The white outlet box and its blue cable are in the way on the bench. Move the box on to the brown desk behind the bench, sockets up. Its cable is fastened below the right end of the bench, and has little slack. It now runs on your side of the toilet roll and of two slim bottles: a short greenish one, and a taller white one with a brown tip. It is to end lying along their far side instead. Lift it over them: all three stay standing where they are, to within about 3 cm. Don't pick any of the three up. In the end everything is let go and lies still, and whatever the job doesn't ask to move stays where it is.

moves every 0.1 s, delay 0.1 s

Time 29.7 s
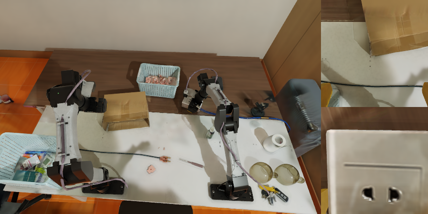C555 R550748426466593511537503593093 L424673370503589545600499494094

R502497504
R502497504
R502489504503501500500
R503482505505501500500
R503471506507501500500
R504458507510501499500
R505440510513501500500
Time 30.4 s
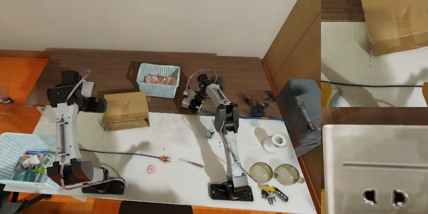C555 R551748425467594511537502593093 L424673370503589545600499494094

R507430510515501500500
R509429506514502500500
R512432502513502500500
R513442501510503500500
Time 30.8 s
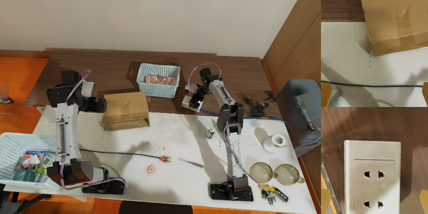C555 R552731427467592522537491592093 L424673370503589545600499494094

R514450500509503500500
R511465500506503500500
R508473501505502500500
R506479500504501500500
